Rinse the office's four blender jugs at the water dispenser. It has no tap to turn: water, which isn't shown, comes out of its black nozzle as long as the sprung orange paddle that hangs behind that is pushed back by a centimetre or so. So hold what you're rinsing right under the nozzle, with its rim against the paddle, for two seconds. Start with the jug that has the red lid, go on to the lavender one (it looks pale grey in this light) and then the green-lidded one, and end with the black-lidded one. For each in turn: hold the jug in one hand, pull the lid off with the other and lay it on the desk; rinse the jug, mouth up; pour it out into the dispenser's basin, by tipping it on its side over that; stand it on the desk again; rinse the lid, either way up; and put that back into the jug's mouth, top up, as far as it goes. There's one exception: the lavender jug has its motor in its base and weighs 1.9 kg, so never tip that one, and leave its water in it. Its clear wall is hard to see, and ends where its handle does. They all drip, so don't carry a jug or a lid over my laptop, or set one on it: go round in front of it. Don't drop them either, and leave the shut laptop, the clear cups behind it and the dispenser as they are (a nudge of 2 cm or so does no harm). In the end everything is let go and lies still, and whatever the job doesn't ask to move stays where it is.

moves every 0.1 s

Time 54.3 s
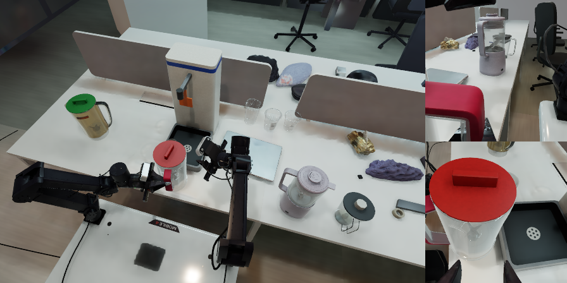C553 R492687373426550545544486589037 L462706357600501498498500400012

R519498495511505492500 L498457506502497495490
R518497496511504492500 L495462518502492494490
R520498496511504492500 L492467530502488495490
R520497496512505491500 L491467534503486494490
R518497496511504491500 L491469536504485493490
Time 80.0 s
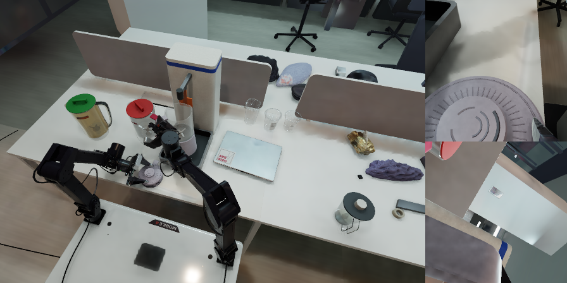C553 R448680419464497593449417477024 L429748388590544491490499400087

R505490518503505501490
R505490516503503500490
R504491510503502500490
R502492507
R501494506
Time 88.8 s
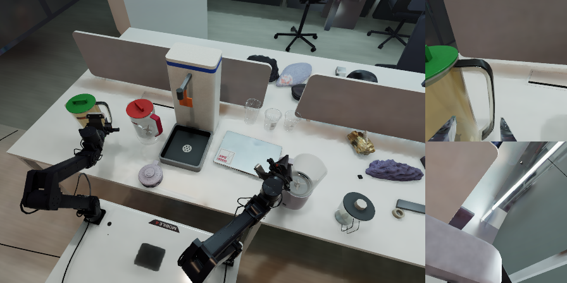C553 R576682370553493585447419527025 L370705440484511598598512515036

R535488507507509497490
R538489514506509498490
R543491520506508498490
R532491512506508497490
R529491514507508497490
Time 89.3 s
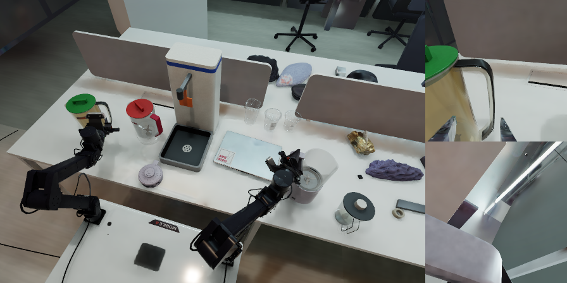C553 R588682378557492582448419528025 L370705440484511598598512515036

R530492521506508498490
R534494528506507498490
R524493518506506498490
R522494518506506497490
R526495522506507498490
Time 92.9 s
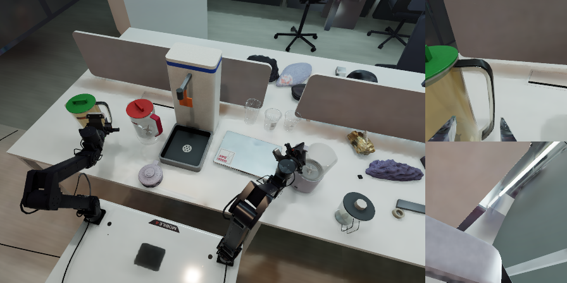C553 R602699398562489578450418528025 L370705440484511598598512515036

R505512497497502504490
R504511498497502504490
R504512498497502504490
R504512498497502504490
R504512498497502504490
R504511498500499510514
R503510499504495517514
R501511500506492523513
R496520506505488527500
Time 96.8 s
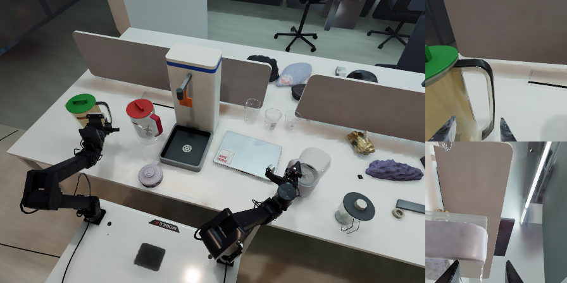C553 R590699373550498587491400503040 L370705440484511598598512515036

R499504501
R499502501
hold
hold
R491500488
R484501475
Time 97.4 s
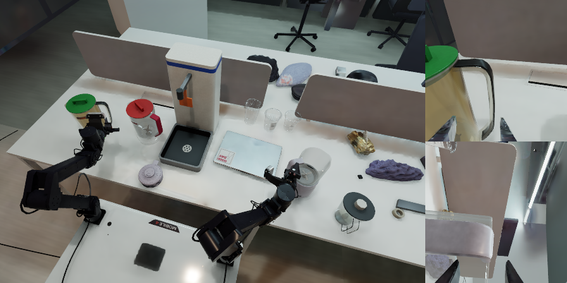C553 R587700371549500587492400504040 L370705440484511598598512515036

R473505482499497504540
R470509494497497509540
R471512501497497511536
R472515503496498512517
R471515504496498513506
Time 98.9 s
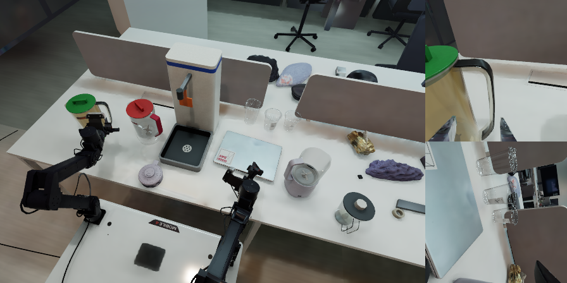C553 R541713375519531593534409524087 L370705440484511598598512515036

R468508506496498513500
R469507506496498513500
R470507506496498513500
R469507506496498513500
R469506506496498513500
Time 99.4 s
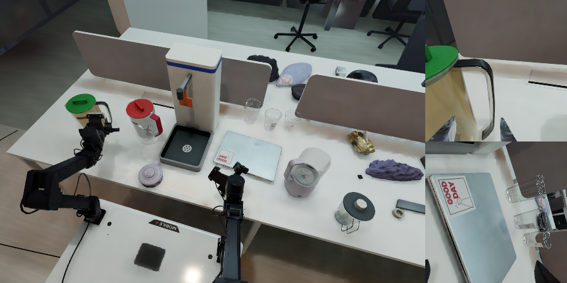C553 R523718378503541591548420535087 L370705440484511598598512515036

R468505505496498513500
R468504505496498513500
R467505505496498513500
R482502504498501509500
R481501504498501509500
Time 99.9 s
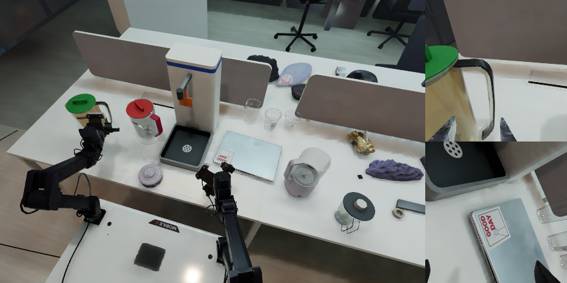C553 R508721379489548587558432545087 L370705440484511598598512515036

R474500505498500510500
R465501505497497512500
R479498505499500509500
R479498505499501509500
R472499505498500511500
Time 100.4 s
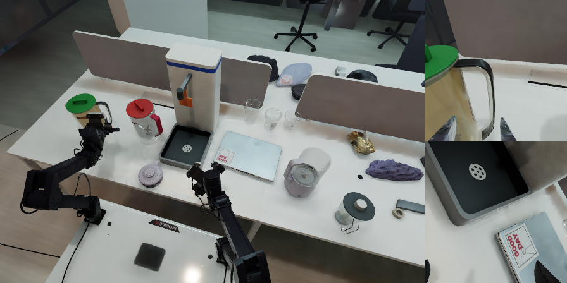C553 R494724379477552583565445552087 L370705440484511598598512515036

R465500505497498513500
R477497505499500510500
R476497505500500510500
R470498505499499511500
R464499505498498512500
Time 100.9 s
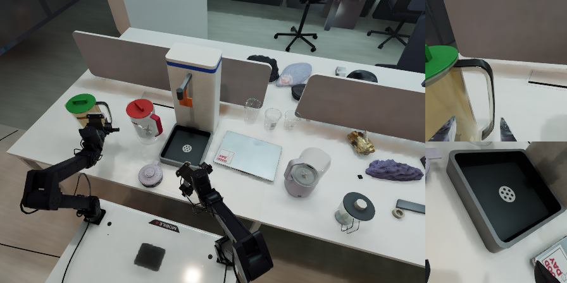C553 R479727379465553577569459559087 L370705440484511598598512515036

R475496505499500510500
R475496505499499510500
R469497504498499511500
R462498503497498513500
R474496504499499510500
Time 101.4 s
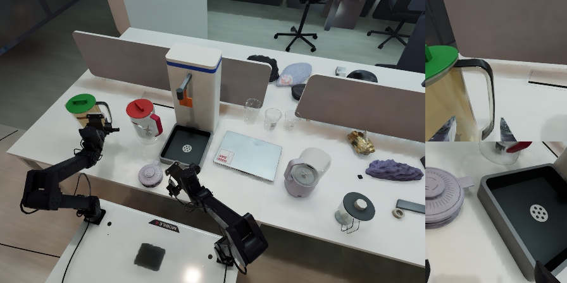C553 R464729379453552572571473565087 L370705440484511598598512515036

R474496505499499511500
R468496504498499512500
R463497503497498513500
R473495504498499510500
R478495505499500509500
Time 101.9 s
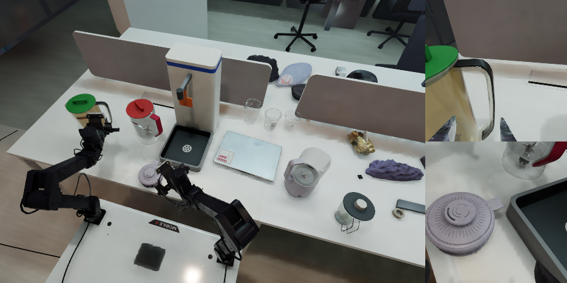C553 R450730379443548567571488569087 L370705440484511598598512515036

R480496504500500508500
R481496503500499508500
R485495504500500507500
R487494505500500506500
R490495505501501505500
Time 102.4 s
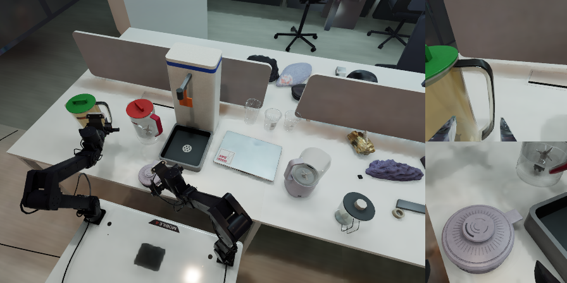C553 R443731379438546564570496571087 L370705440484511598598512515036

R492495504501501504500
R492495504501501504500
R492495505501501504500
R492495505501501504500
R495495505501501503500
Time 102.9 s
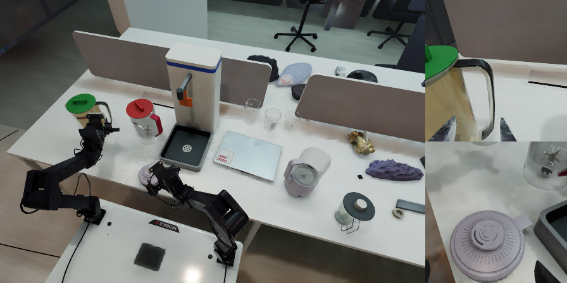C553 R439731378436544562569499572087 L370705440484511598598512515036

R498494504
R500495504
R500495505
R501495505
R501495505
R501496504
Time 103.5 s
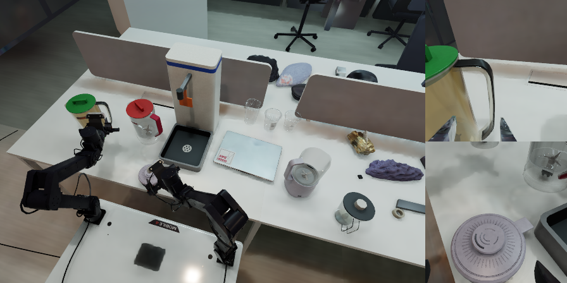C553 R438730379435543563569500572087 L370705440484511598598512515036

R501497503
R501499502
hold
hold
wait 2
R494512506
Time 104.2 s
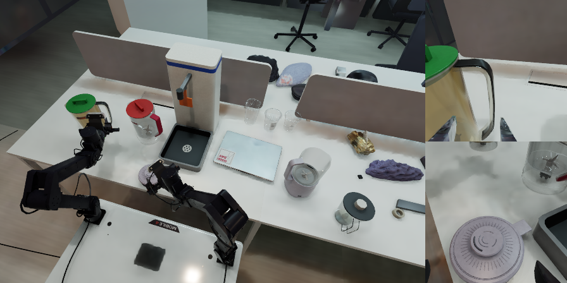C553 R438730380435542563570499572087 L370705440484511598598512515036

R487525512
R488524511
R488519511
R487516513
R488519511501500502500
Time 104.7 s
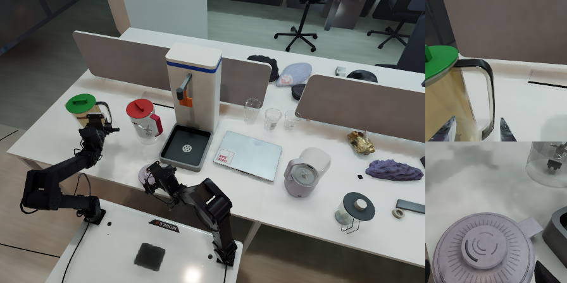C553 R433742385436543563570500571087 L370705440484511598598512515036

R492512507
R492506507
R491503508
R492505507
R494505505
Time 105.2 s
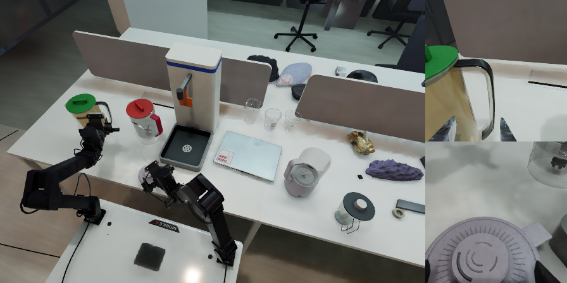C553 R429746389435542564570500571087 L370705440484511598598512515036

R494504505
R495503503
R496503503
R495503504
R495502504
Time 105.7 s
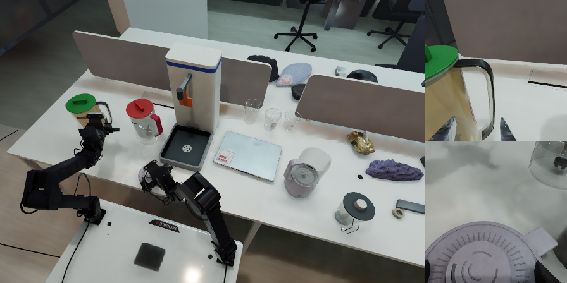C553 R427748391435542564570500571087 L370705440484511598598512515036

R497501502
hold
R499501499500499500460
R500501499500499500460
R500501499500499500460
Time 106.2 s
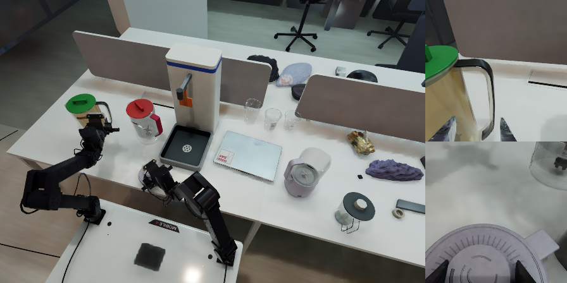C553 R426748391435541564570500571053 L370705440484511598598512515036

R499500499500499500460
R500500500500500500460
R500500499500500500460
R500501499500500500460
R500501500
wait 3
R501483500
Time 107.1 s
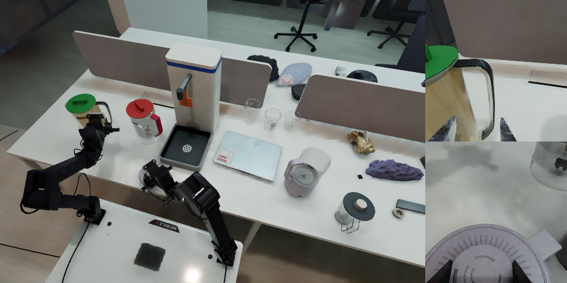C553 R426748391435542564570500571050 L370705440484511598598512515036

R503466501500501500490
R511451511501507501490
R517442521503513502490
R526444528503518502490
R531447530502520502490
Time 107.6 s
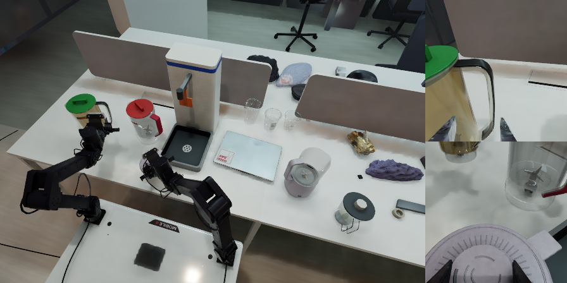C553 R432728398445541573579499561050 L370705440484511598598512515036

R533448532503520502490
R534447532503520502490
R533447531503519502490
R534447530503519502490
R535447529503519502490
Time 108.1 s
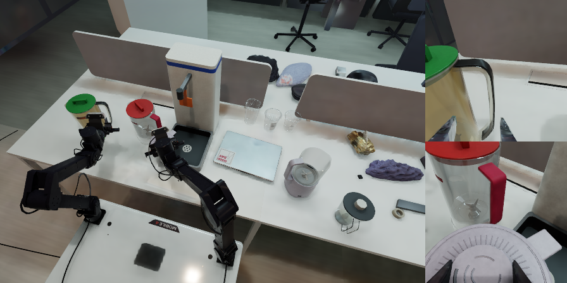C553 R447706413468537587594498535050 L370705440484511598598512515036

R536447527503520502490
R537446526503520502490
R537448526503520502490
R537453526503519501490
R537456525503519501490
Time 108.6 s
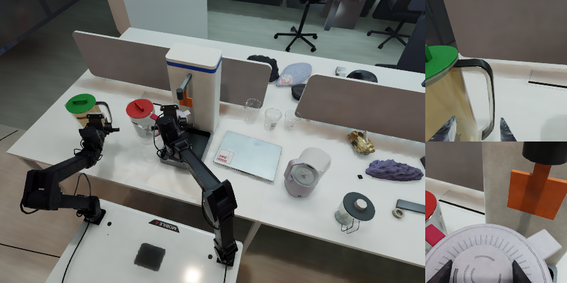C553 R462683426494532595600499507050 L370705440484511598598512515036

R528470522502513501490
R519483518501508501490
R511492515500504501490
R507493509
R505491507
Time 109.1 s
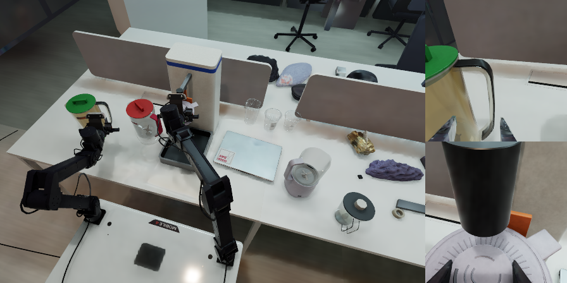C553 R468679434503532595600498498050 L370705440484511598598512515036

R504491507
R505491509
R505491508
R505491508
R505491508
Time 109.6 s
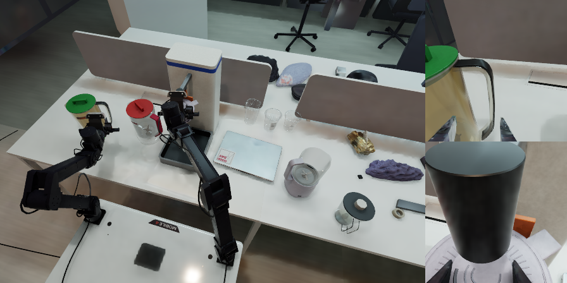C553 R469679437502533595600499498050 L370705440484511598598512515036

R505491507
R505492504
R504492501
R504491501
R504491501
R504491500
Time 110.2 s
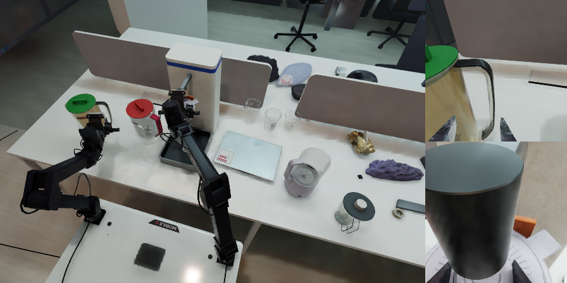C553 R469679438501533594600500499050 L370705440484511598598512515036

R504492500
R504492500
R503493500
R503494500
R502495500
R502495500
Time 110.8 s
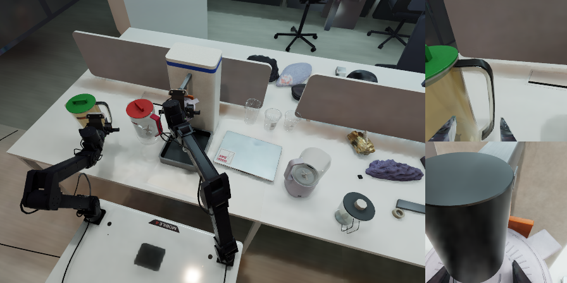C553 R469678439502532595600500498050 L370705440484511598598512515036

R501496500
R501497500
hold
hold
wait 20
R496501485
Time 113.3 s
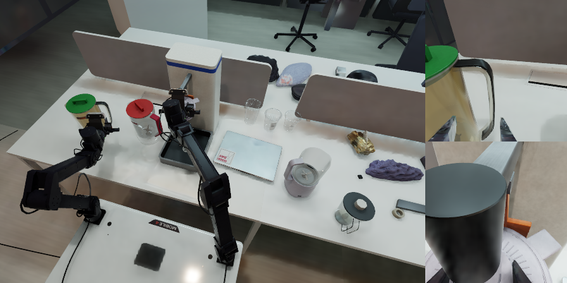C553 R470677438502531595600500497050 L370705440484511598598512515036

R492501471
R493502474
R499504474499501500490
R505510469496501500490
R509510466495502499490
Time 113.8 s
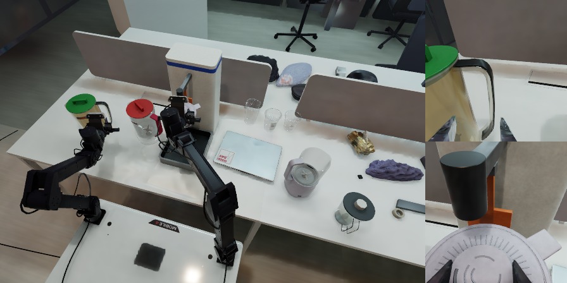C553 R472674425506528596600501494050 L370705440484511598598512515036

R509509465495501500490
R512512465494502500490
R515514464493503499490
R507513476494501499490
R509514478494501499490
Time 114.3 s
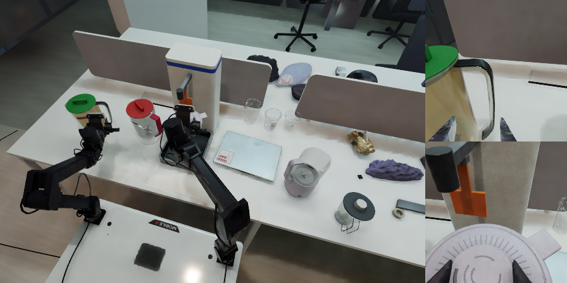C553 R479671411510530595599503489050 L370705440484511598598512515036

R514516474494502499490
R520515468493503498490
R513512479495502498490
R514514482494502498490
R519517480493502498490
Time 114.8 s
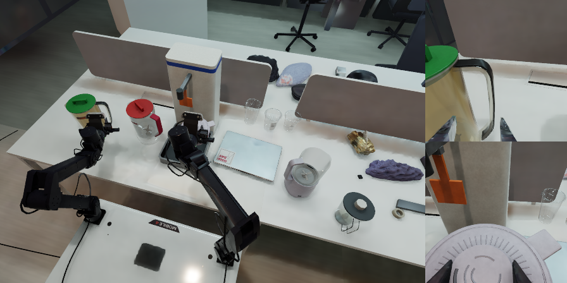C553 R488671400514532594599503484050 L370705440484511598598512515036

R527516475493503499490
R518514483494502499490
R518516486493502498490
R522518485492502498490
R530517482492503498490
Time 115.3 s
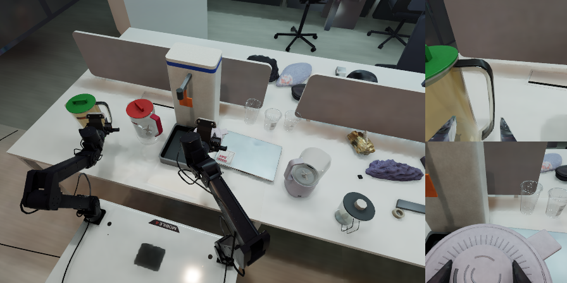C553 R501671391521534592597504476050 L370705440484511598598512515036

R518515488494502499490
R517517490493501499490
R523518489492502499490
R531516485492503498490
R518515490493501498490
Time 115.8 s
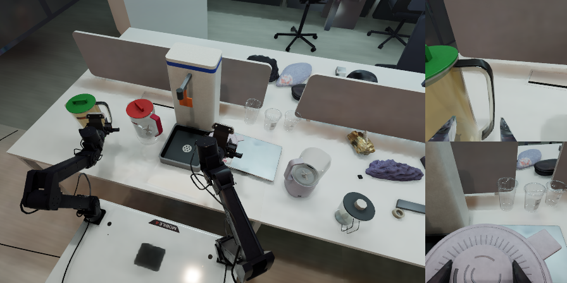C553 R516670385529535589594505468050 L370705440484511598598512515036

R517517491493501499490
R522518490492501499490
R531516487492503499490
R518515492493501499490
R516517493493500499490
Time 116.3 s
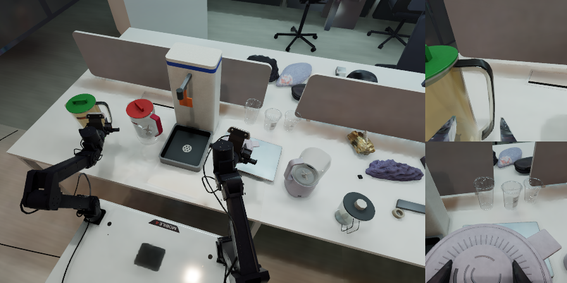C553 R529670380535537586592505460050 L370705440484511598598512515036

R521518491492501500490
R530515487492503500490
R517515493493501500490
R516516494493500501490
R522516492493501502490
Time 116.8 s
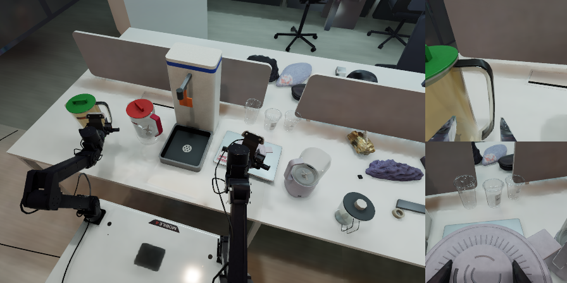C553 R542671374542538582588504453050 L370705440484511598598512515036

R530515488493503501490
R517515493493500502490
R516515495493500502490
R522515493493501503490
R530513490494503503490
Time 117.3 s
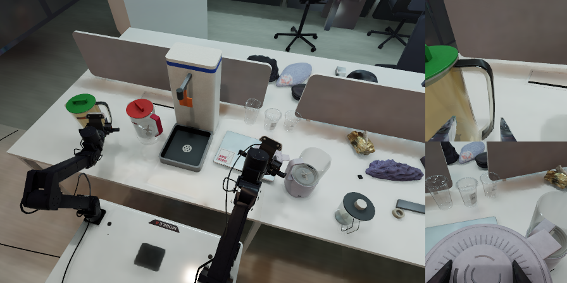C553 R557671367551540576583502444050 L370705440484511598598512515036

R518513495494500503490
R517514497494500504490
R523513496495501504490
R532513493495503504490
R519513498496500504490
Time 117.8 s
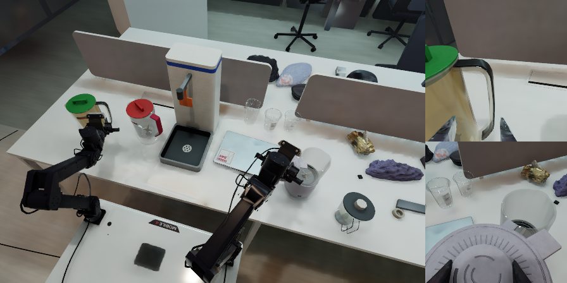C553 R571672362558543569577500436050 L370705440484511598598512515036

R519512501497499504490
R525511502497501505490
R534511500496503505490
R522511502497501504490
R521512508498500504490
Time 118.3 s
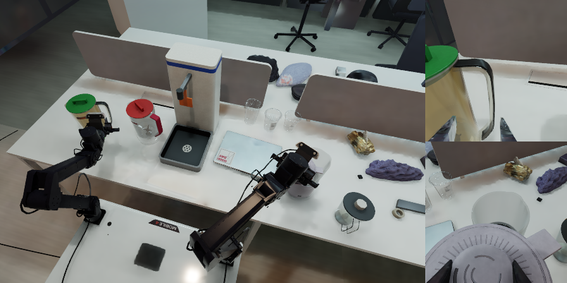C553 R584672360562546564572500430050 L370705440484511598598512515036

R526512513498501505490
R534514514497502505490
R522513510497501505490
R519513515498501504490
R522513523498500504490
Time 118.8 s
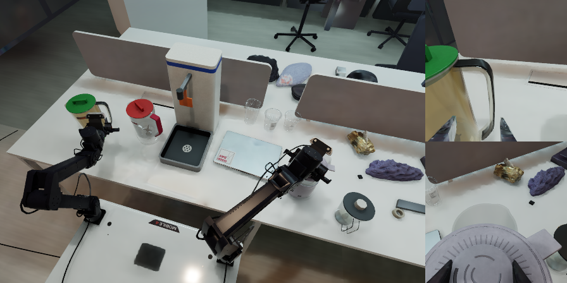C553 R597673364565547559568499426050 L370705440484511598598512515036

R526516526498501505490
R517516520498500505490
R511514518498500505490
R509512519499499504490
R509514520499499505490
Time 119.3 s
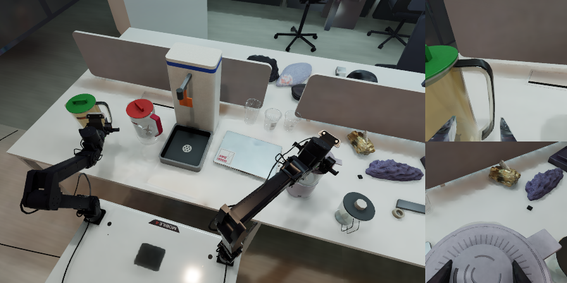C553 R606675372566549556566498424050 L370705440484511598598512515036

R507515517498499505490
R504513514498499504490
R502513512498499504490
R502513511499499505490
R502513511499498505490
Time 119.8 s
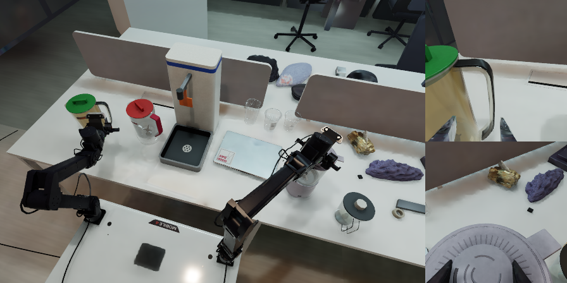C553 R610676376567550555564498424050 L370705440484511598598512515036

R502513511499498504490
R501514511498498504490
R499513509498498504490
R498512507499498504490
R497512505499498505490
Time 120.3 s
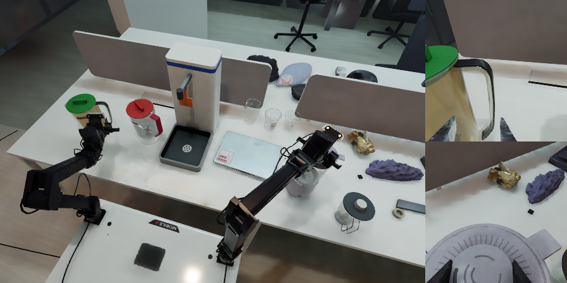C553 R612677378567550555564498423050 L370705440484511598598512515036

R496512505499498505490
R496513505498498505490
R495514505498498505490
R496511503499498504490
R497506502
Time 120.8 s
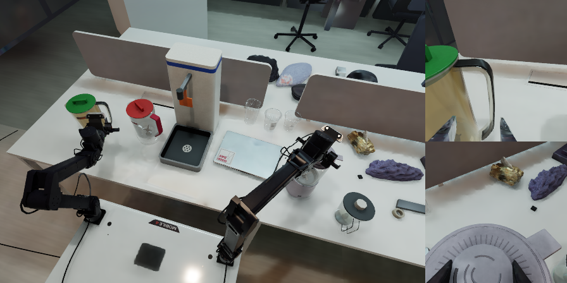C553 R611679379565552555565499424050 L370705440484511598598512515036

R498504502
R499503501
R500503500
hold
hold
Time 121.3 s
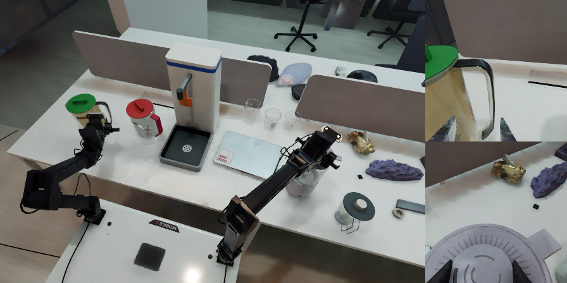C553 R611680379564553555565500424050 L370705440484511598598512515036

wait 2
R501505501
R502510502
R503511502
R504509503
R505504505
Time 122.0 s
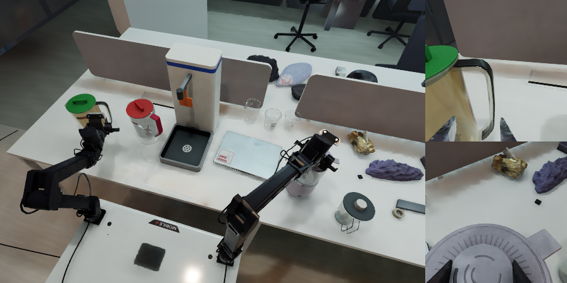C553 R611685380564554555565500424050 L370705440484511598598512515036

R506500506502500497490
R507500505502501497490
R507501505502501497490
R504504503503500497490
R501505500503500496490
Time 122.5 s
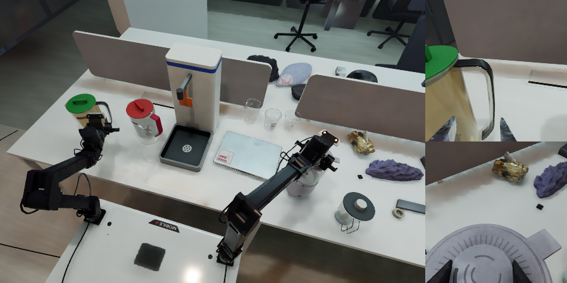C553 R613689382565551556566500425050 L370705440484511598598512515036

R499505498504501495490
R499500498505501494490
R500499499505501494490
R500500499504500495490
R500500498503500496490
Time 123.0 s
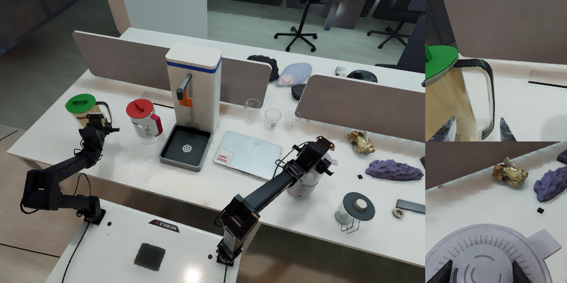C553 R612692381568544559566500425050 L370705440484511598598512515036

R499502498502500497490
R498504498502500497490
R498506498502501497490
R499505498
R500505498
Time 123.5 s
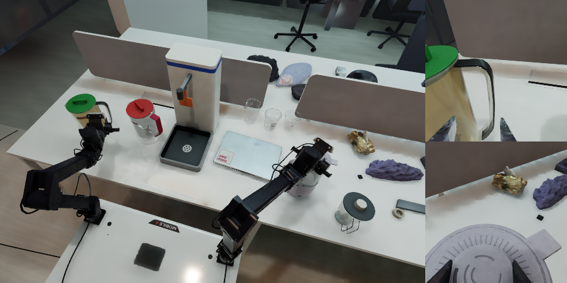C553 R612692381570538561566500425050 L370705440484511598598512515036

R500505498
R500505498
R500505498
R500505498
R500505498
R500504498
R499504499
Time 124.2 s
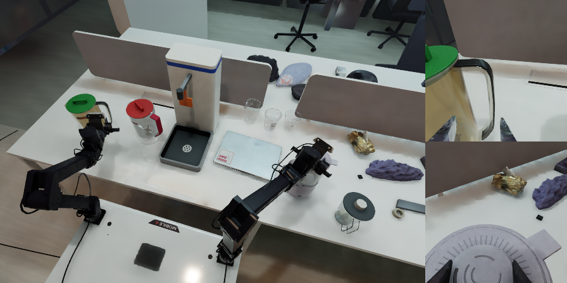C553 R612692381570538560565500424050 L370705440484511598598512515036

R499504499
R499504499
R499504499
R499503499
R499503499
R499503500
R499503500
R500503500
R500502499
R499502500
R499502500
R500502499
R500502499499500501540 L498508512501500500500
R500502500499500501540 L496517524502500500500
R500500501500500500534 L496515524503500500500
R501499501501500499514 L496510525506501500500
